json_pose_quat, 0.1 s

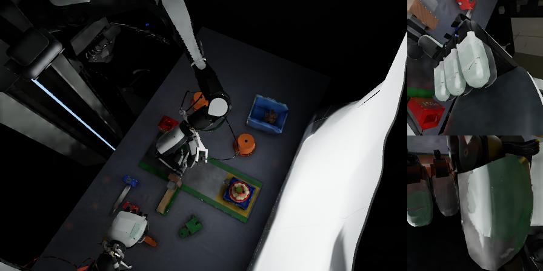R 360 -225 17, -50 -3 -87, 6 -100 0, 14, tips 34 91 71, 35 52 75, 22 75 8, 38 73 -4, 53 71 -16. L 416 24 107, 17 -16 -97, -74 -67 -2, 27, tips 27 -100 79, 26 -46 81, 19 -74 16, 35 -73 4, 52 -73 -8. Camera 571 -108 850, -18 32 -93, 87 49 0
{"right": {"position": [0.360, -0.225, 0.017], "rotation": [0.006, 0.966, 0.029, -0.256], "gripper": 0.014, "thumb": [0.034, 0.091, 0.071], "index": [0.035, 0.052, 0.075], "middle": [0.022, 0.075, 0.008], "ring": [0.038, 0.073, -0.004], "little": [0.053, 0.071, -0.016]}, "left": {"position": [0.416, 0.024, 0.107], "rotation": [0.038, 0.908, -0.403, 0.112], "gripper": 0.027, "thumb": [0.027, -0.100, 0.079], "index": [0.026, -0.046, 0.081], "middle": [0.019, -0.074, 0.016], "ring": [0.035, -0.073, 0.004], "little": [0.052, -0.073, -0.008]}}

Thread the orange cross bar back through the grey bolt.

{"right": {"position": [0.360, -0.225, 0.027], "rotation": [0.008, 0.966, 0.029, -0.256], "gripper": 0.000, "thumb": [0.034, 0.092, 0.071]}, "left": {"position": [0.420, 0.027, 0.116], "rotation": [0.037, 0.911, -0.395, 0.112], "gripper": 0.034}}
